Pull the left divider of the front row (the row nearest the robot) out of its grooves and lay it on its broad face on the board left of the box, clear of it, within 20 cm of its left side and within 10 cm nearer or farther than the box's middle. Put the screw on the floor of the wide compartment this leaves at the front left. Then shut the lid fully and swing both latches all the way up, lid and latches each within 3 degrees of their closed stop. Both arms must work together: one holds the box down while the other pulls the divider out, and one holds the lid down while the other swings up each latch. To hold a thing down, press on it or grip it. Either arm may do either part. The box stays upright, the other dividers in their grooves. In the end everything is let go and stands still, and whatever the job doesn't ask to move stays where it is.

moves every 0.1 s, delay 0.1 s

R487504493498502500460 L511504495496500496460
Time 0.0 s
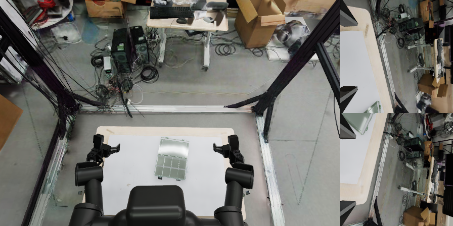C562 R580782358484559579597497522107e564746234 L416786359525561575595498470107e423748237

R474507487495503500460 L522508491493500493460
R464509483494503501460e493500488 L529508491492500491460
R475505488496502500460e503498490 L521505494495500494460e490498499
R475507487496502500460 L521505494495500494460e486498499
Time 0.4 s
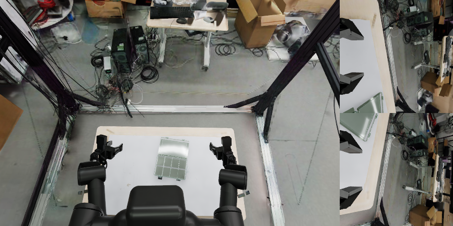C562 R571784354487564576598498518061e561747231 L424789355530565570595486472061e425748237

R471508485495503500465 L521509488492501494460
R464509483494503501481e491500492 L528510488491501492461
R475505488496502500492e502499495 L520505494494500494474
R476506488496502499500 L521505494494500493491e497500503
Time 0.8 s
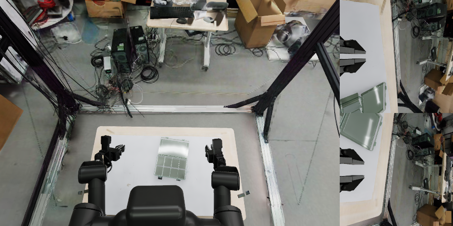C562 R561788349491569572599500513022e558747229 L432793351536569562593475474005e423748237

R472508485495503500500 L524507491493500492500e496500503
R463508483494503501500e486501496 L525509489492501492500
R475505488496502500500e497500498 L519507493494500494500
R475505488496502500500 L520506494494500494500
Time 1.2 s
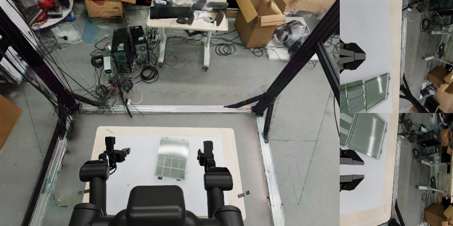C562 R550790344494574567600500509020e553747227 L441796347543571555590463477000e423748239

R472508485495503500500 L524508491492500493500e502501505
R463509483494503501500 L528509490491500491500e501500506
R475506488496502501500e495500499 L517507493494500494500
R475505488496502501500 L518507493494500494500
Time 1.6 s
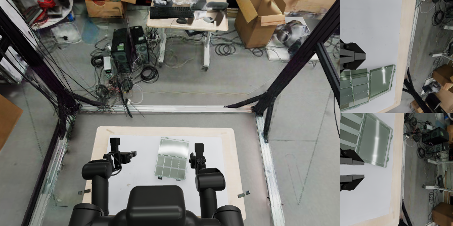C562 R539793339497578562600501504020e548747227 L450799343550572547586452481000e425749241

R474508485495504500500 L523509490492500493500
R465510483494503501500 L527510490491500492500e505501505
R476508488495502500500 L519506494494499494500e498500503
R476506489496502500500 L516508492494500494500
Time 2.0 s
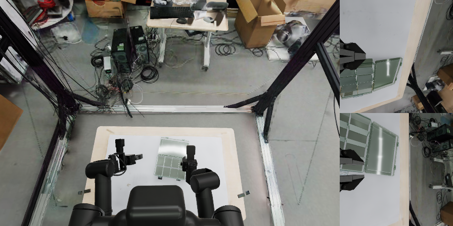C562 R528796334499582557600501499020e547747227 L459802339557572540581442487000e429749243

R472507487495503500500 L521509490493500493500
R466510483494503500500 L527510489491500491500
R476507489496502500500 L520506493494500494500
R475507488496502500500 L507502498497499498500e493499501
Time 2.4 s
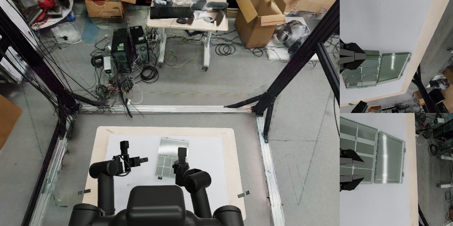C562 R519799329502586551600501494020e546747228 L467805335563570533575435493000e431749244

R472507487495504500500e501501508 Le486499499
R467509484494503501500 L497503499
R477507489496502500500 L500502499
R478505490496501500500
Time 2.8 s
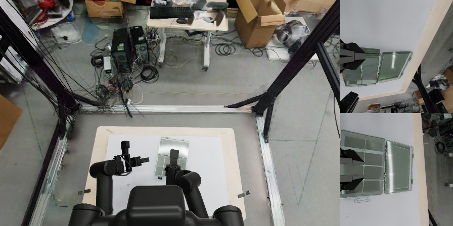C562 R507802324504589545599501489020e546747230 L469805335564570532574433495000e428749245

R481505491497502500500e501501509 Le486498499
R482504492497502500500 Le483498499
R487504493 L498503498
R487502495498501501500
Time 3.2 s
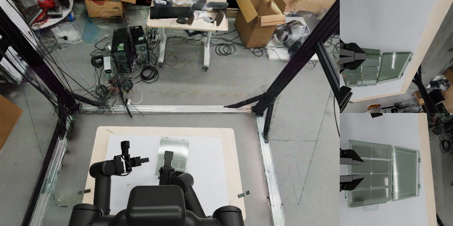C562 R501804320505591541599500487020e545748232 L468806335564570532575433495000e425749245

R490502496e507501509
R492502497e509501511 Le481497499
R495503498499500499500 Le478496499
R494502497 L497504497
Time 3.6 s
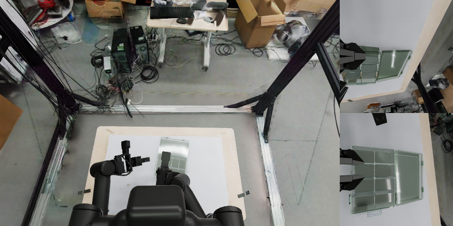C562 R496805319505592539599501485020e547748235 L469805335565569532574433495000e423748245

R492501497499501500500e505501510
R494501497e510501512
Le483496500
Le484496500
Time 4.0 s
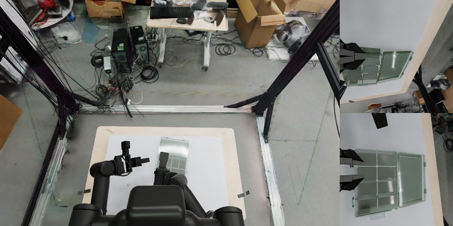C562 R494805318505593538599501484020e548748238 L469805334565569532574433495000e420748244

L497503498
hold
hold
hold
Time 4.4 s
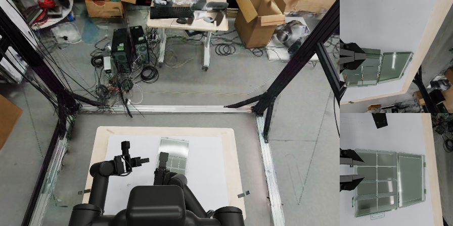C562 R494805318506592538599500485020e549748238 L469806334564570531574433495000e417747245

hold
hold
hold
hold
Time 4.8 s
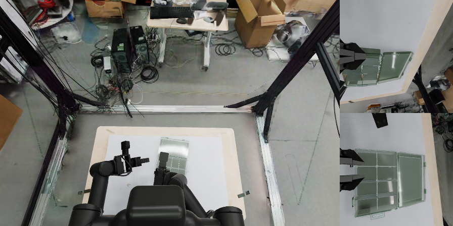C562 R494805318506592538599500485020e548748238 L469806334564570532574433495000e417747245

hold
R497513504498500500500 L513507498496505500500
R493525508497500500500 L526515495492509500500
R493523509 L528512498493509500500
R495520506499500500500e505499520 L525512499493508500500e498495530
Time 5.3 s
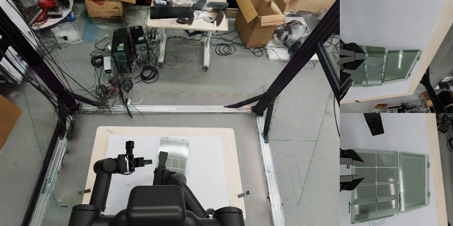C562 R493812319506593535599500484020e547748241 L474810332566572521574433495000e418747251

R496520504e509499520 L522513498493508500500e495493530
R499518504 L517514498494507501500
R498509501 L511505500497504500500
R499509500 L505505501
